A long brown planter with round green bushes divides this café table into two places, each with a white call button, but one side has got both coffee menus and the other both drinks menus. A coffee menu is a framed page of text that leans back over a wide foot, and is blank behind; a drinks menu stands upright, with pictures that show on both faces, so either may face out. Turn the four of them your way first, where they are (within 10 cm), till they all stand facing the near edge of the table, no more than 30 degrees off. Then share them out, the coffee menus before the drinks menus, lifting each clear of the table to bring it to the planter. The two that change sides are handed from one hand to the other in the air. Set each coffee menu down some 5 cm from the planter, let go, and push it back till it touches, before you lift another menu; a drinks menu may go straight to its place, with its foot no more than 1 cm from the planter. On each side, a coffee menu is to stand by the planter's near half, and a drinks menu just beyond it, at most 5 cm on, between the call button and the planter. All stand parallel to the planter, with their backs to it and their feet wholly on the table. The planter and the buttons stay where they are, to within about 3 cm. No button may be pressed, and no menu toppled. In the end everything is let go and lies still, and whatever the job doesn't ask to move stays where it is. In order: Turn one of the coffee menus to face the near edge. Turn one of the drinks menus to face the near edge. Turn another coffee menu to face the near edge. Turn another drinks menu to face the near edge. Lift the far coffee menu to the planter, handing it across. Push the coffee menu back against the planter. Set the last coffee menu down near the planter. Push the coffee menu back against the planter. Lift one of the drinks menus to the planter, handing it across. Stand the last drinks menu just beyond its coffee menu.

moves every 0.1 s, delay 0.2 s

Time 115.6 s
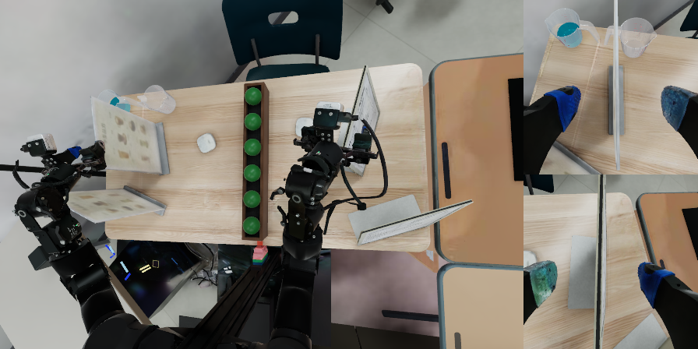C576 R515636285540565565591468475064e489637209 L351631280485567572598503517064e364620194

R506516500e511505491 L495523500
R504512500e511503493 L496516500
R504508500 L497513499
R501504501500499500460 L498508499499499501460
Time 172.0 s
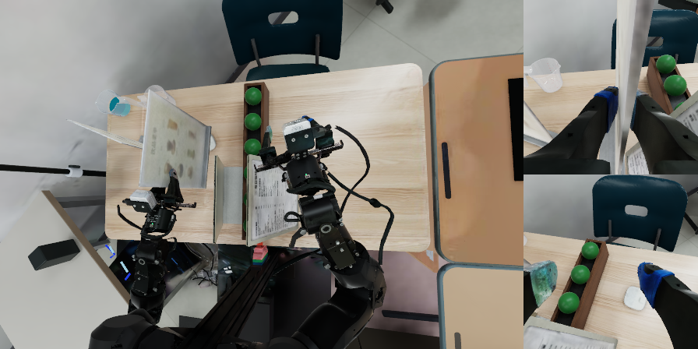C576 R482619285470541586595515527065e518629202 L407636265507525597600504492003e385644168

R496473514497506503500 L515475533505506504498
R497483509498504502500 L510477523506504503498
R498485509497504501500 L512478521505503503498
R498482511495505502500 L518480524503504503498
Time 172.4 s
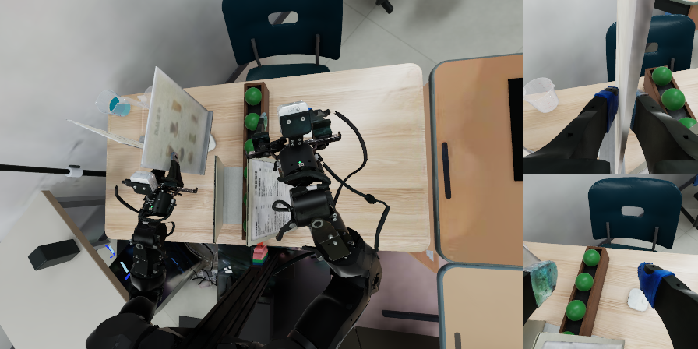C576 R482611288474545586596519519065e515624209 L411631275511524596599509486003e385644181

R496473513497505503500 L523475529505506504498
R497484509498504502500 L515478519506504503498
R497485509497504501500 L517480516505502503498
R497481511496505502500 L525481518504503503498
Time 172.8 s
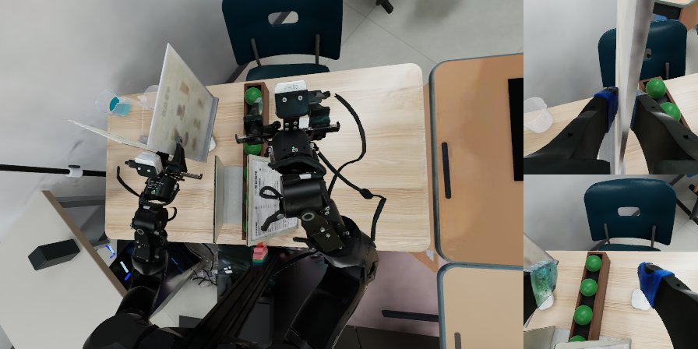C576 R481604292479548585597522512065e512618216 L418627283516524596597513480003e388643193

R496473513497506503500 L533478521505504503498
R498485508497504502500 L520480513505503502498
R497485509497504501500 L522483508505502502498
R497481511496506502500 L529485507504500503498
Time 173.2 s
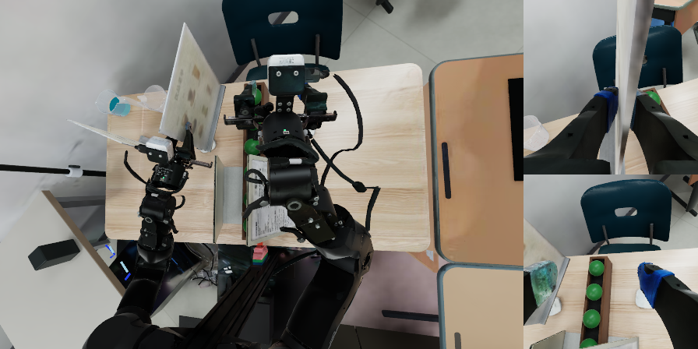C576 R481597296483552584597525504065e509610222 L426623290519524595596518477003e393641202

R495474513496506503500e489466512 L541484507505502502498
R498484508497504502500e495477506 L528485504505502501498
R499487508497505501500 L525487501505501501498
R497486511496506501500 L528487500505498502498
